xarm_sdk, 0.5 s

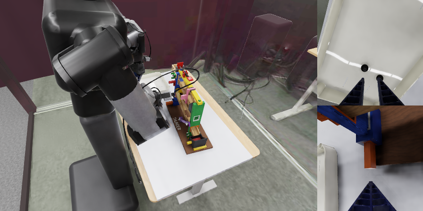R 287 89 37, 61 34 -71, -11 -86 -51, 0. L 212 306 81, 1 -2 -100, 45 -89 2, 23. Camera -19 -605 821, 26 64 -72, 92 -38 0
right.set_servo_cartesian([286.9, 89.3, 37.4, -144.7, -29.0, -26.3])
right.set_gripper_position(0)
left.set_servo_cartesian([211.6, 306.2, 81.4, 178.8, -0.3, 26.7])
left.set_gripper_position(187)

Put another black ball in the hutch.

right.set_servo_cartesian([287.1, 89.2, 37.4, -144.7, -29.0, -26.2])
left.set_servo_cartesian([199.1, 310.2, 69.9, 179.4, -0.1, 28.6])
left.set_gripper_position(186)
